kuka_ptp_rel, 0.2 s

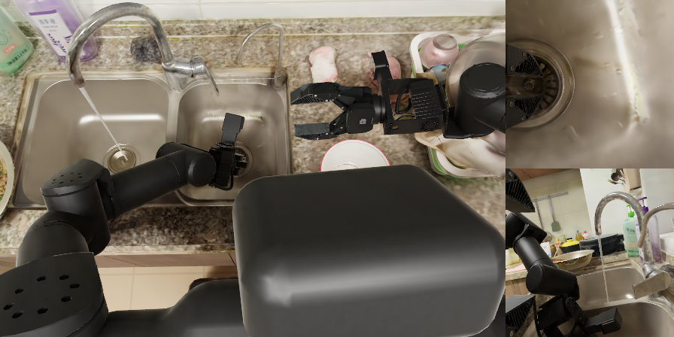R joints 116 -122 -93 -94 -153 47 11, 384 -17 190, 3 98 -18, -19 -17 -97, 95. L joints -43 28 -86 -72 86 23 35, 445 105 -188, 42 -12 -90, -27 -96 0, 23. Camera 57 59 828, 33 -1 -94, -2 -100 0

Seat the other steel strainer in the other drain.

R: GRIP(94.8)
L: PTP_REL {A1 -0.89, A2 3.10, A3 0.82, A4 -6.31, A5 2.13, A6 1.75, A7 3.52}
L: GRIP(24.2)
